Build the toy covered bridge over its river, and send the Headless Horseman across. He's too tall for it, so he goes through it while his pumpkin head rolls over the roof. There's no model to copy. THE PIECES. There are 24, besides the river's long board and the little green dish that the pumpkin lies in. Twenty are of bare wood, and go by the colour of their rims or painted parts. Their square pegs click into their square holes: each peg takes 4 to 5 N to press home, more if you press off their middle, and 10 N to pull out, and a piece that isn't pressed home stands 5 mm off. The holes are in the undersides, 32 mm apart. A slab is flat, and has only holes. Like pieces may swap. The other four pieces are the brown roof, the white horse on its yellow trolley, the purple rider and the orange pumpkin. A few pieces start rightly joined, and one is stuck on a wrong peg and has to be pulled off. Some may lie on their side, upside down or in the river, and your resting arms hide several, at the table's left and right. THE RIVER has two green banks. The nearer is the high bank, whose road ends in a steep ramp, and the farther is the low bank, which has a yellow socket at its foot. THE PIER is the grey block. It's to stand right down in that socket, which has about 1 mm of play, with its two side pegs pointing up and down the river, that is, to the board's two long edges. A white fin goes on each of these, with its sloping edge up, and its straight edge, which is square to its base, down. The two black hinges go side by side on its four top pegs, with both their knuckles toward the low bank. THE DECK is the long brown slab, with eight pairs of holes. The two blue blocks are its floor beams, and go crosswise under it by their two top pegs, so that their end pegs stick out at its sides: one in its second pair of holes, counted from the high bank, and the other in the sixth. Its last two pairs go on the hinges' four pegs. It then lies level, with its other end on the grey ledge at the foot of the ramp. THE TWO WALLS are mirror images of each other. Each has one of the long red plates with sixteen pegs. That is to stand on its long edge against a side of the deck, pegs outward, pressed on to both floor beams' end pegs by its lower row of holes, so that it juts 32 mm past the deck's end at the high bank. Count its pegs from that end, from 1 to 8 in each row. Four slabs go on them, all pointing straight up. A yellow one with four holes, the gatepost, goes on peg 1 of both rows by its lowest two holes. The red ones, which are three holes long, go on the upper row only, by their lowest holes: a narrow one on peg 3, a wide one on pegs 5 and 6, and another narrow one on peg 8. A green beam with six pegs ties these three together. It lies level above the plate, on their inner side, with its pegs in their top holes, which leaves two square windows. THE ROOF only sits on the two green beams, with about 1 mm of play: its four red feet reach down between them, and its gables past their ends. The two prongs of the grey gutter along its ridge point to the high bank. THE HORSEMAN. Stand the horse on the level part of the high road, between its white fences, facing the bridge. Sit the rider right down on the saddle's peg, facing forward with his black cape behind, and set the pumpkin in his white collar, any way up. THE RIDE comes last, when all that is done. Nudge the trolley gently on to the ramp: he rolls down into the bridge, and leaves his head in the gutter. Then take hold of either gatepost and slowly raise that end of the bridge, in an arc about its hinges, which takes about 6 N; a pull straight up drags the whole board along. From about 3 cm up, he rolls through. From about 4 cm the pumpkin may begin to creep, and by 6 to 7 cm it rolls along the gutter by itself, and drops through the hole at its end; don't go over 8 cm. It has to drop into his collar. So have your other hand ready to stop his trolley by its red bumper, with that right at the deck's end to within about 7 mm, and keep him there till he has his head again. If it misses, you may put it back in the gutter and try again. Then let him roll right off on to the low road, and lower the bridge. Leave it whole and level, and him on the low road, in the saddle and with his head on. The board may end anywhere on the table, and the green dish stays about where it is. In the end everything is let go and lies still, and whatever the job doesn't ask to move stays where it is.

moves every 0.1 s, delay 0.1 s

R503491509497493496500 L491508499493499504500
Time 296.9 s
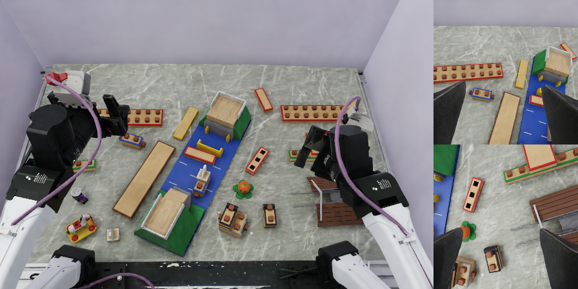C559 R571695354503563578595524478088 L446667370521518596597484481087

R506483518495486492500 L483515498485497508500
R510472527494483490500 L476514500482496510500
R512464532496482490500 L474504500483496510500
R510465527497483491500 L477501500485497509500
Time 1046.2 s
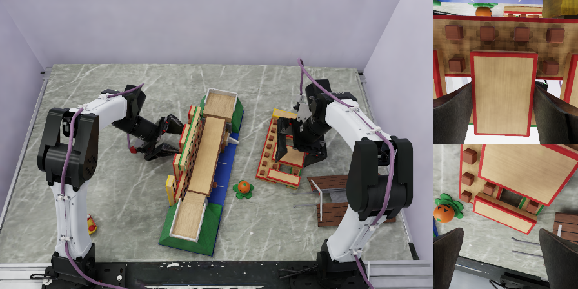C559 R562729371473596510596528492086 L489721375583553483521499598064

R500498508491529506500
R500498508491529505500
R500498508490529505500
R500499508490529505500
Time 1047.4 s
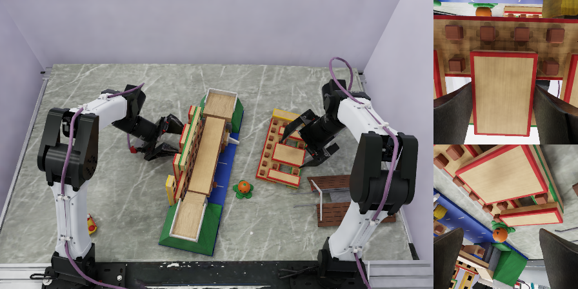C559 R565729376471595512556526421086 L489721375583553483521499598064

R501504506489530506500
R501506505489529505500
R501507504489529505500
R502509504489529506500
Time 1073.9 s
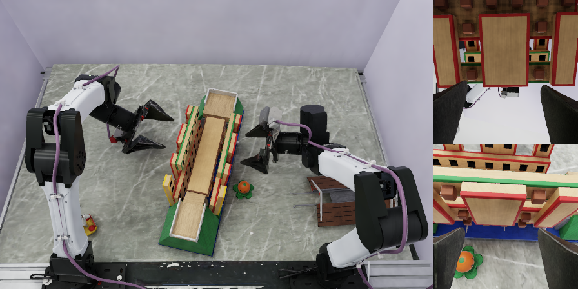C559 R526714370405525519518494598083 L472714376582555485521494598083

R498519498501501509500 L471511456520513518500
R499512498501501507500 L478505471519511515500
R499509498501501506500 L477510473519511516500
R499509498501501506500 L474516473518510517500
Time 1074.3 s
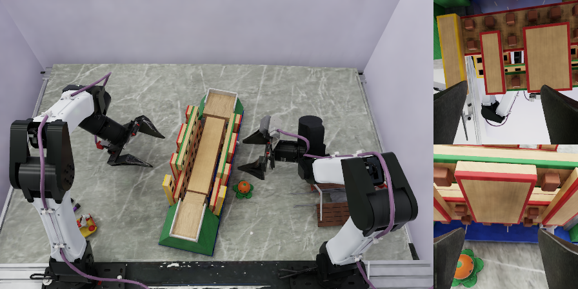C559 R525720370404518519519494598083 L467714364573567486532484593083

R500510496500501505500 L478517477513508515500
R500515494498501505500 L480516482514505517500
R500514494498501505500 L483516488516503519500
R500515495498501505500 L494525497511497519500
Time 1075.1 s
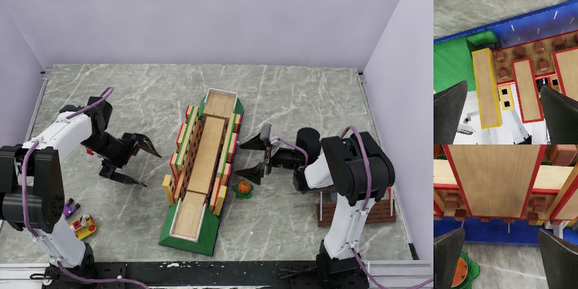C559 R524729370402510518518497598083 L466724356557582494536481591083

R495509494496501501500 L523519544489487498500
R497505495497502501500 L523512542491489496500
R500502496497502501500 L522509537492491496500
R501502497497503500500 L520508530493492496500
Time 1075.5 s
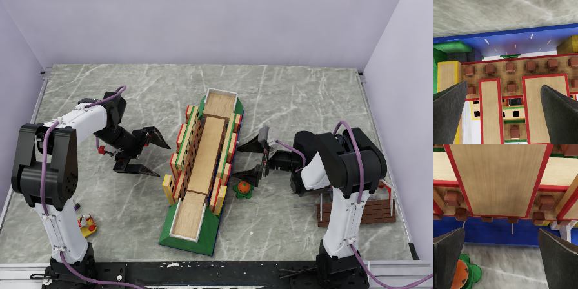C559 R522730370402508517517497599083 L472730368560580492526491596083

R501504496496503500500 L515505520495494498500
R501505496496503500500 L513506516496496499500
R501504497496503500500 L513507514498498499500
R501504498497502499500 L513508514498499500500
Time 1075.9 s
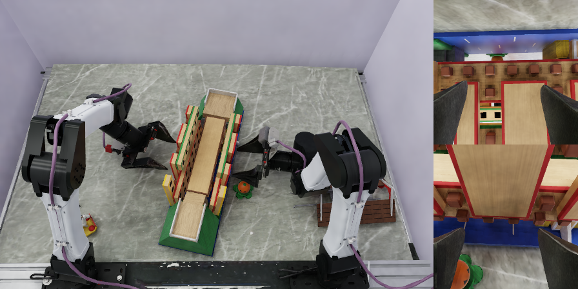C559 R522730369402508518518499598083 L475731372562578491521495598083

R501503500 L512509512
R501502501 L511508511498499500500
L510508511
L510508511
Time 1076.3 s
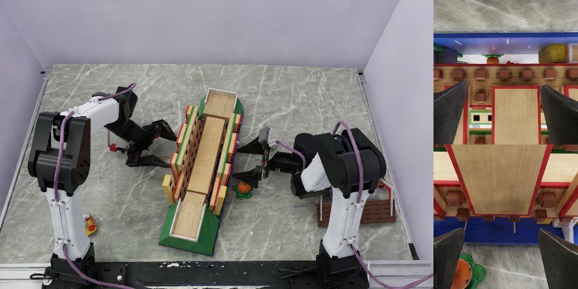C559 R522731369402509519519500598083 L478732374563577489521497598083

L510508510
L508506509
L507505508
R500497500 L505504507
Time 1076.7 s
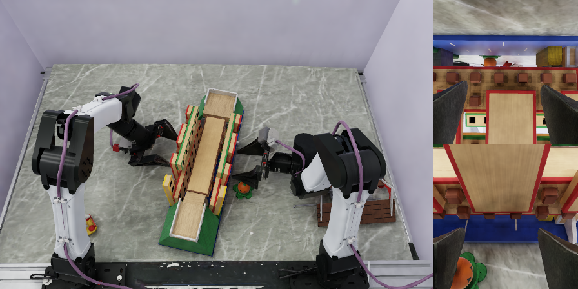C559 R522732368402510519519502598083 L479733375563577489520497598083

R500497500 L504504506
R500497501 L504504506
R500497500 L504504506
R500497500 L504504505
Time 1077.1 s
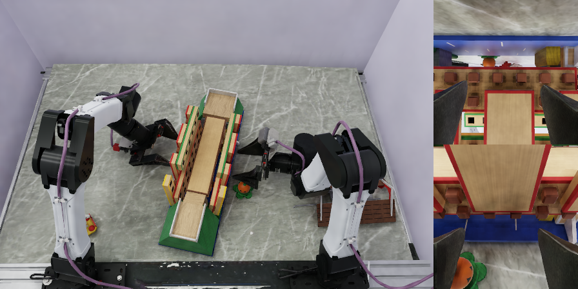C559 R522731369402510519519502598083 L479734376563577489520497598083

R500498500 L503503503
L501502501
hold
hold
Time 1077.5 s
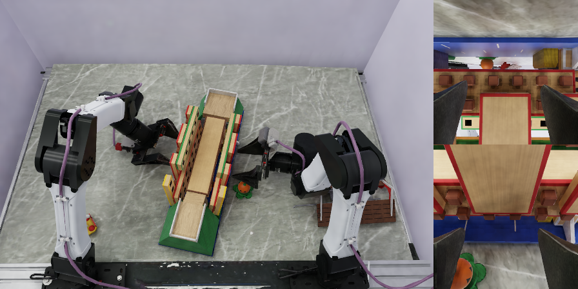C559 R522731369402510519519501598083 L480734376563577489520497598083

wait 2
R495500501 L503500499
R491500502 L507500498
R489500502 L509500498
R489500504 L510500497
R491500507 L508501498
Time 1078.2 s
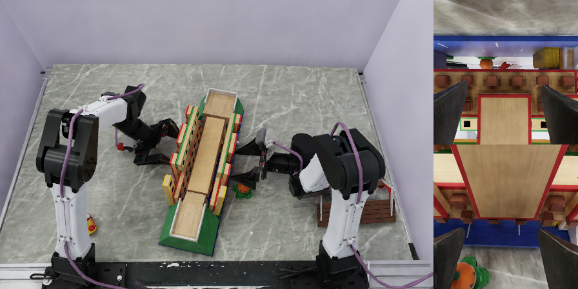C559 R520731367402510517517500599083 L483734376563577489521497598083

R493500509 L506500498
R492499509500502501500 L506499497499500499500
R490498509501501501500 L508498495
R488495507503500502500 L515494492498502496500
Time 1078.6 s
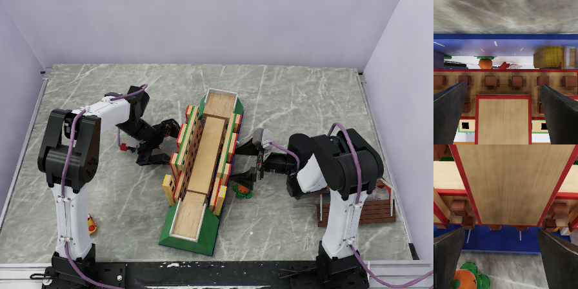C559 R518730367402510517517499599083 L484734376563577489520497598084

R486493505504498502500 L520490489498503493500
R483489504506497503500 L527485485498505490500
R479485503508495504500 L534481482497506487500
R476483502509494504500 L538478479496507484500
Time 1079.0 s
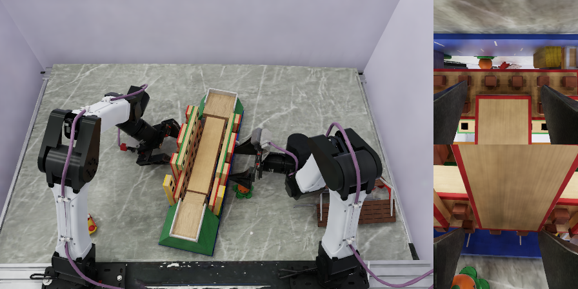C559 R517729367402508516516497599083 L484734376563577489520497598084

R476482501509493504500 L543475477496508482500
R478483501508494504500 L542475477496508483500
R479484501508494504500 L541476477496508483500
R479484501508494504500 L541476477496508483500
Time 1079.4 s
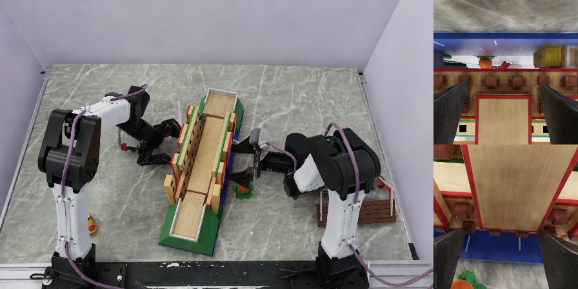C559 R516729368402508516516496599083 L484734376563577489521497598084

R479484501508494504500 L541476477496508483500
R479484501508494504500 L541476477496508483500
R479484501508494504500 L541476477496508483500
R487490503504497503500 L530482484497505487500
R493495505502499502500 L521487489497503491500
R494496506501500502500 L519489490498503492500
R498499507499501501500 L513493493498501495500
R501502508498503500500 L508496495499500497500
R504505508496504500500 L504498498499499499500
R506507509495504499500 L501501499499499500500
R506507508495504499500 L501501499499499501500
R508507507495504499500 L498501500
R510506506496504500500 L495501501
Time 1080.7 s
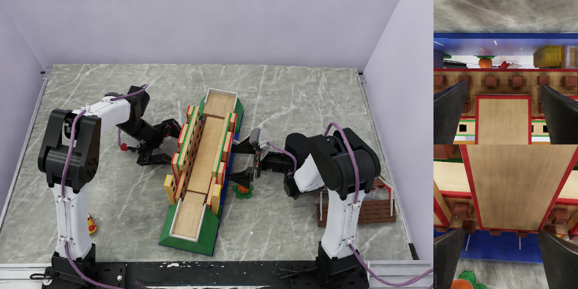C559 R516729368402508516516497599083 L484734376563577489520497598084

R512506506496504500500 L492501501
R513506503496503500500 L490501502
R513506501496502500500 L487501502
R511505499497501500500 L489501501
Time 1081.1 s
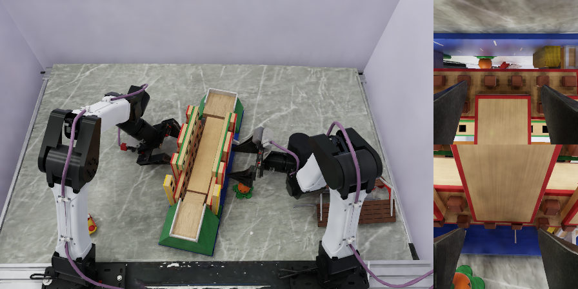C559 R519730369402509519519498598083 L484734376563577489520497598084

R507503499 L489501500
R504503499 L492501498
R503502499 L494501498
R503502500 L494501498
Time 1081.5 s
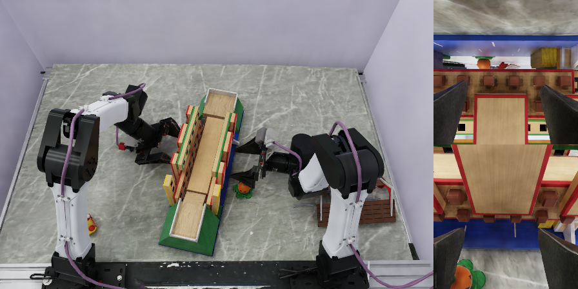C559 R520730369402509519519499598083 L483734377563577490519497598084

R503502500 L494501498
R502502500 L495501498
R502502500 L496500499
R501502500 L498500499
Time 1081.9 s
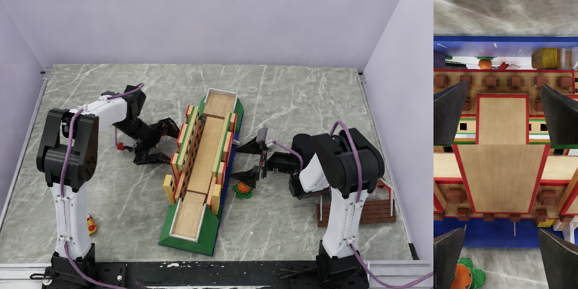C559 R521730369402509519519499598083 L481734377563577489520498598084

R500502500
R500502500
hold
R500502500
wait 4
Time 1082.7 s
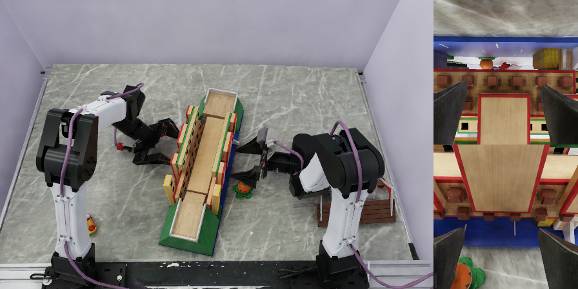C559 R521730369402509519519500598083 L481734376563577489520498598084

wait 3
R505503495499497499500 L486497502500501501500
R511505490498495498500 L472494504500503502500
R510505488498492497500 L465492510505507500500
R507502487499491497500 L465492514510511498500
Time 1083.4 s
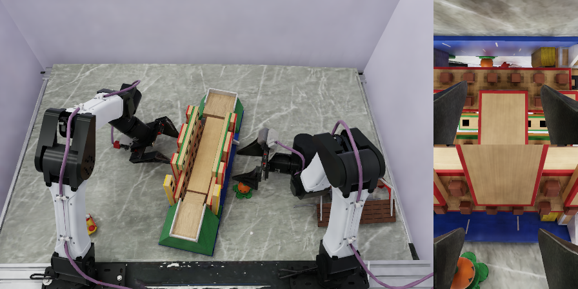C559 R524733367402511517517505598083 L475732379562578490521496598084

R501495488502489498500 L478495508514517494460
R498490490504488500500 L489498502516521492460
R494488497506489501460 L496498498517523489460
R490488500506490501460 L500497496518523487460
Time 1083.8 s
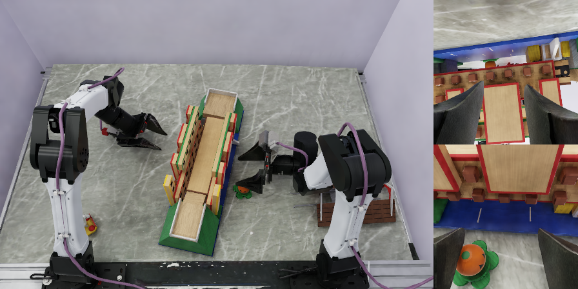C559 R524734364401513508509507599072 L468732383564577492534482592040

R491488501506493501460 L500495498519522486460
R492489500506494501460 L500494499520522486476
R494491498505496501460 L499493501521521486500
R494490498505496501477 L500494501521521485500
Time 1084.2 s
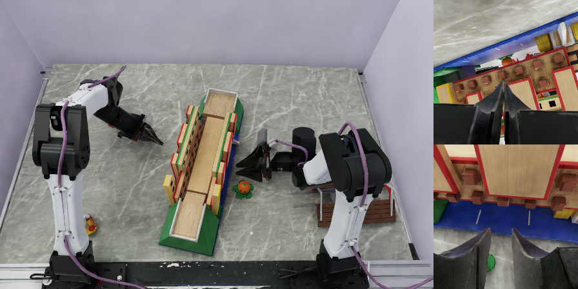C559 R523734365401513505506506600000 L467733384569572491549462579000

R494489499506496501500 L500494499521520485500
R495489499506496501500 L500494499522520485500
R495490500505497501500 L501494499522519485500
R497492501504498501500 L501493501523519485500
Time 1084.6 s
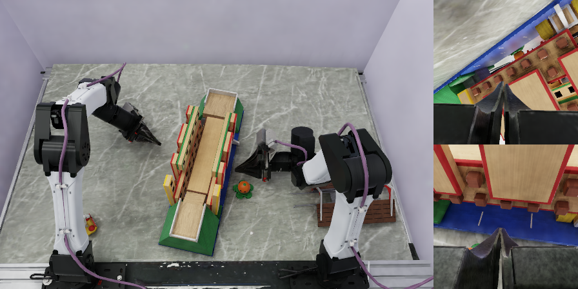C559 R522732364401513503503503600000 L466733384574566491557444560000

R499496500 L502493501523518485500
L502493501524518484500
L502493500524517484500
L502493500524517484500
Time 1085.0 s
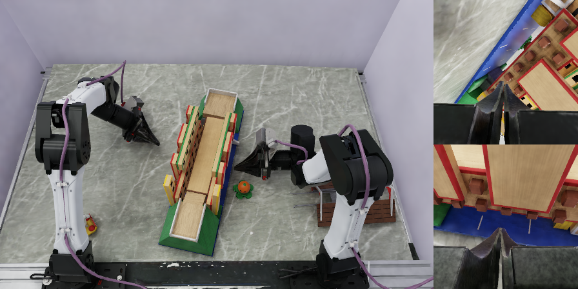C559 R522731364401512502502501600000 L466733385579560491559428536000

L502493500525516484500
L503493500525516484500
L504493500526515484500
L504493500526514484500
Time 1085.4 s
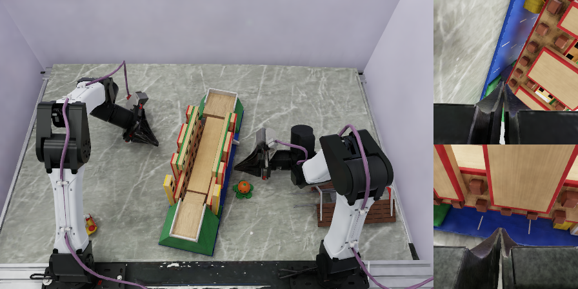C559 R522731364401512502502501600000 L466733385584554490554417510000

L504492500526514483500
L504493500526513483500
L505493499526513483500
L505493500527512483500
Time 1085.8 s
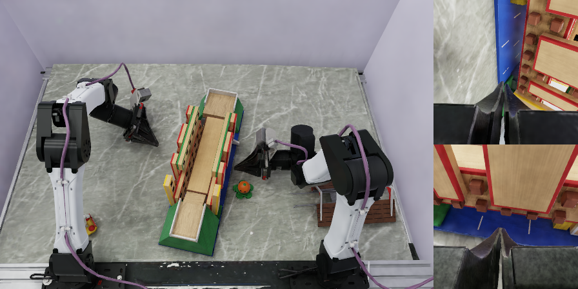C559 R522731364401512502502501600000 L466733385588547490545412483000

L506492499527511483500
L506493499527511483500
L506493498527510483500
L507494497526509483500
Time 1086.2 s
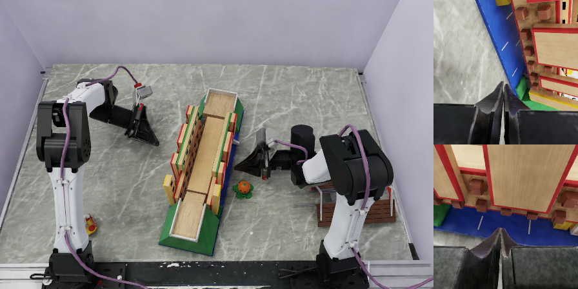C559 R522731364401512502502501600000 L467732385591539490531416456000

L507494496526509483500
L507495495526508483500
L507496494526507483500
L508497495526506483500
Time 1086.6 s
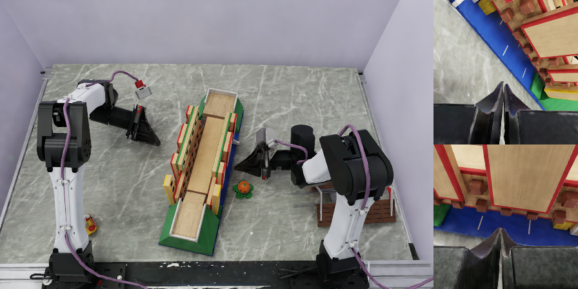C559 R522731364401512502502501600000 L468732385594532490517428433000

L512498494523505484500
L516498493520503485500
L522500488512501487500
L525500486507500489500
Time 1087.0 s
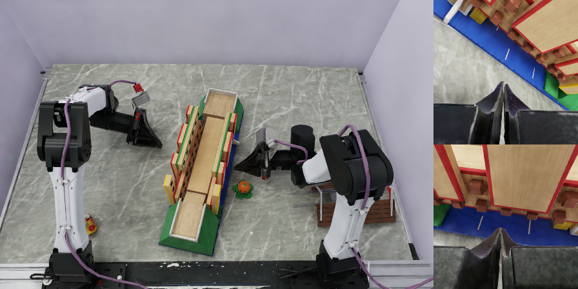C559 R522731364401512502502501600000 L469735383597524491508438422000

L524492492506500491500
L524482497507500492500
L521478499507499492500
L517479497505499493500
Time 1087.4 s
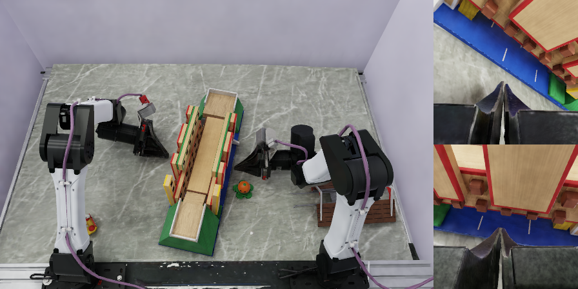C559 R522731364401512502502501600000 L475738379597522490506440420000

L516481496503500493500
L516482498503500493500
L515483495502500493500
L515482493502501493500
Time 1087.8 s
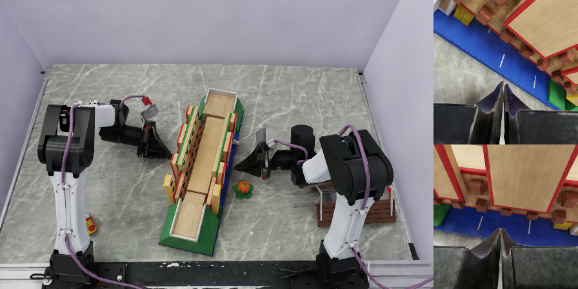C559 R522731364401512502502501600000 L477739378597521491506439421000

L515480494503501493500
L514479493503502494500
L513480492502502494500
L511480495502502494500
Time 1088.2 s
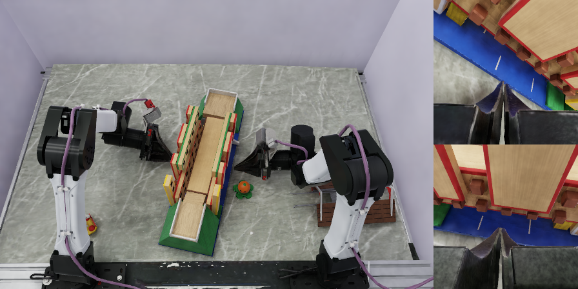C559 R522731364401512502502501600000 L479739376597521491506439421000

L509481495502501494500
L507481495502501494500
L507481495502501494500
L507480497503502494500
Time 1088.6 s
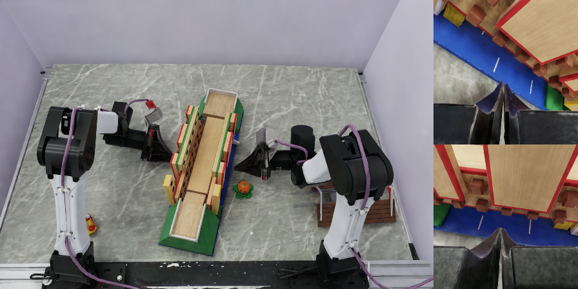C559 R522731364401512502502501600000 L480739376597521491506439421000

L507480496503502494500
L506482496502502495500
L505487496501501496500
L502495497
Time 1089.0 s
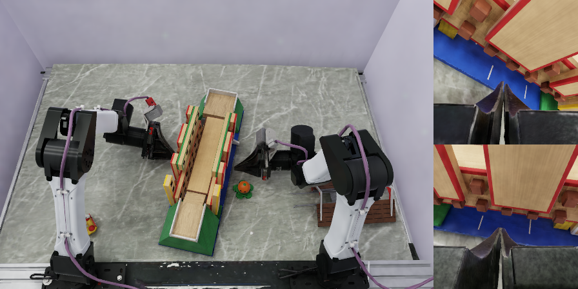C559 R522731364401512502502501600000 L481734376598517491502441419000

L500501498
L500503500
L500503501
L499503501
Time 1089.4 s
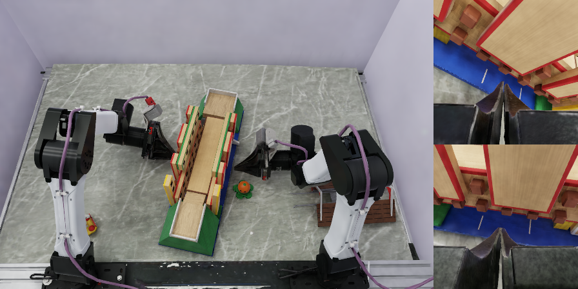C559 R522731364401512502502501600000 L482733375598515490501441419000

L499503501
L499503500
L499503500
L500503500
L499503500
L499503500
L499503500
L500503500
L500503500
L499503500
L499503500
L500503500
R495500502 L504503499
R491500503 L509503498
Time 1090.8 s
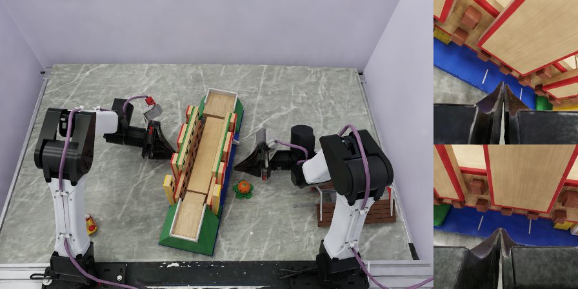C559 R522731364401512502502501600000 L482733375598515491502441419000

R489500503 L511502497
R488501504 L512499499
R490502505 L510494503504500500500
R491503506 L508491506505500500500
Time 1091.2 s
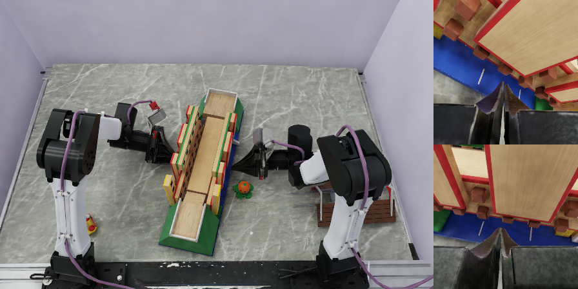C559 R519730364401512501501500600000 L484736373598515489501437422000

R491503506500501500500 L509489503505500500500
R490502507501500501500 L511487501505501499500
R487498508504499501500 L514485494504504498500
R485494508506498502500 L516482491504506496500
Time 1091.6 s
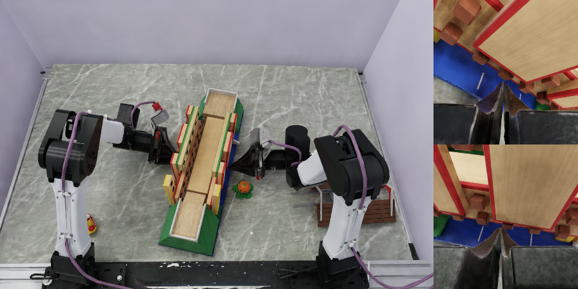C559 R517730364401511501501499600000 L487737372598515488500436423000

R483489509509498502500 L519478487503508494500
R482487509511497503500 L523474481502510492500
R479484510514497503500 L527472477502512491500
R476480510516496504500 L530469473501514489500
